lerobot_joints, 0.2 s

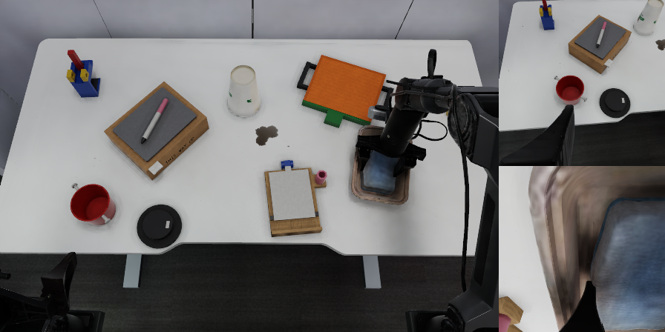R joints 1 143 -85 5 51 10, 356 -289 28, -27 6 -96, -23 -97 1, 68. L joints 1 -3 -28 -4 72 3, 90 288 355, 76 -8 -64, -8 -100 3, 100. Camera 10 -2 857, 39 2 -92, 1 -100 -1
{"right_j1.pos": 1.0, "right_j2.pos": 143.5, "right_j3.pos": -85.0, "right_j4.pos": 4.6, "right_j5.pos": 51.0, "right_j6.pos": 10.3, "right_grip.pos": 68, "left_j1.pos": 0.8, "left_j2.pos": -3.0, "left_j3.pos": -28.0, "left_j4.pos": -3.5, "left_j5.pos": 72.2, "left_j6.pos": 2.6, "left_grip.pos": 100}

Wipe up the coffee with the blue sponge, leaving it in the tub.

{"right_j1.pos": 1.0, "right_j2.pos": 142.8, "right_j3.pos": -85.2, "right_j4.pos": 4.6, "right_j5.pos": 51.2, "right_j6.pos": 10.2, "right_grip.pos": 61, "left_j1.pos": 0.8, "left_j2.pos": -3.0, "left_j3.pos": -28.0, "left_j4.pos": -3.5, "left_j5.pos": 72.2, "left_j6.pos": 2.6, "left_grip.pos": 100}
